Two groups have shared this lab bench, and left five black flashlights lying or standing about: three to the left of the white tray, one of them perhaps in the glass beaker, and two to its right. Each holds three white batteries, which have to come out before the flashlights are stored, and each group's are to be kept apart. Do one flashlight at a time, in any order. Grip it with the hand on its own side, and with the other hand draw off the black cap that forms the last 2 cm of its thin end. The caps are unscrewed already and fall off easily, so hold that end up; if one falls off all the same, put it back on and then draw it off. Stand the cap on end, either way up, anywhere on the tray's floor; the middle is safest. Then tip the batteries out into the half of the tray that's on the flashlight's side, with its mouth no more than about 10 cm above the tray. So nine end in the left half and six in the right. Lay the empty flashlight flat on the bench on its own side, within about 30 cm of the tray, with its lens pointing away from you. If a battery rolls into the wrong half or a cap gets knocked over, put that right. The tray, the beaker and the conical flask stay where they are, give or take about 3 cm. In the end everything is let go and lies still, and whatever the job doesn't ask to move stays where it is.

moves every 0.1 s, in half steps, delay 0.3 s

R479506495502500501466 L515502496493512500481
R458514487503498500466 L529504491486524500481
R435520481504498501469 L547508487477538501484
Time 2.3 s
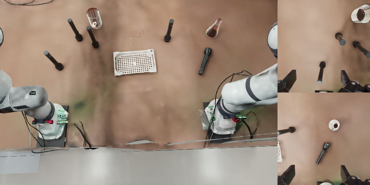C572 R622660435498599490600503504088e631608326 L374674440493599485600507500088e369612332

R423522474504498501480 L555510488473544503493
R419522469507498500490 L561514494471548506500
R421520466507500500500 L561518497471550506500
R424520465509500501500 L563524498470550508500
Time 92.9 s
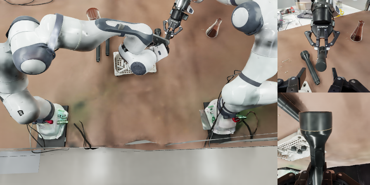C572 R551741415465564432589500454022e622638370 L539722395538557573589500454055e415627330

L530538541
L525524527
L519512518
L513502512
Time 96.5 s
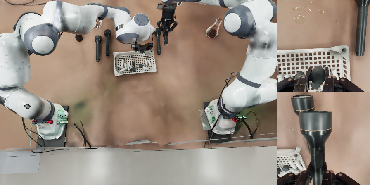C572 R549748426498589454600502500022e612637368 L510755401502599511600497504028e409639351

R511512508509488494490 L484516474484496506490
R511512508509488494490 L484516474484496506490
R513510507509488494490 L484512474485496507490
R514508505506490495490 L487508473488498506490
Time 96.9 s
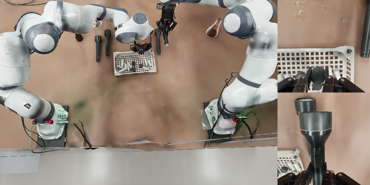C572 R549749427499590456600503504022e612637367 L509759401502600507600497508028e408640353

R514506505505490494490 L490502473491498506490
R514504505505492494490 L491498471491500506490
R512504504505492494490 L491496471491500506490
R509504501503494495490 L491496471491500506490
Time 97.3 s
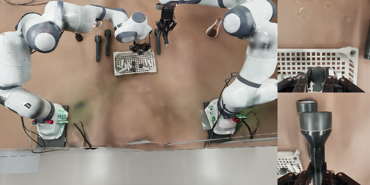C572 R549749428500591458600503506022e612637367 L508761401502600504600497509028e408642355

R506502499502496497490 L492496477494500505490
R504500501 L495496487
R503500500 L495498494
L496498499
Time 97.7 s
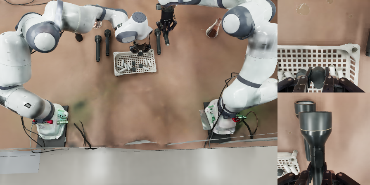C572 R550750428503591459600500509022e611637367 L507761398501600501600499510028e408642355

hold
hold
hold
hold
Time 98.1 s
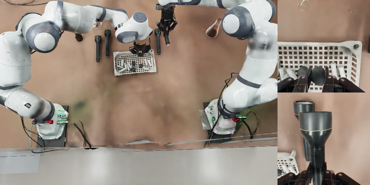C572 R551750428504591460600500510022e611637367 L507761397500600499600500510028e408642355

L497522500
L496546502
L496566502
L498582503
L505576503
L509564504506502499490
L513542507507502497490
L515524510507502497490
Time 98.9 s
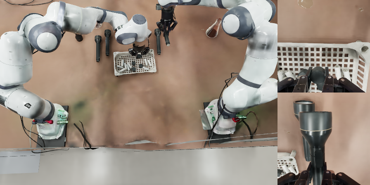C572 R551750428504592460600500510022e611637367 L505767397499600497599502510028e408644356

L515512513510500497490
L514510515510500497490
L512510514510502497514
L511512513508500499512
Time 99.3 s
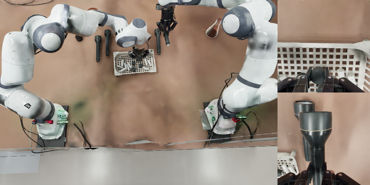C572 R551750428504592460600500510022e611637367 L504773396499600496599502510028e410647358

R477502498503500500490 L509488509506500499512
R455504495507500500490 L508464503503498500505
R441506492509500501490 L493436503503498500507
R435508491510502500490 L476412500502498501507
